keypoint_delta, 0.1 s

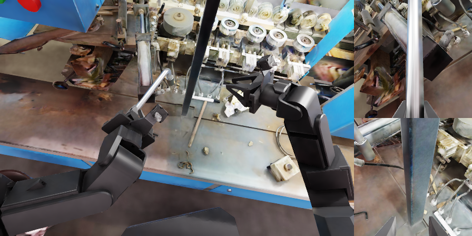R 200 423 325, -67 44 59, 66 -1 76, 28. L -65 433 231, 3 43 90, 70 63 -33, 14. Camera 766, 8 89 44, 100 -9 0

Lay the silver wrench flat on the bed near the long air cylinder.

R464481486498503497502493507 L503496501493486507512503498
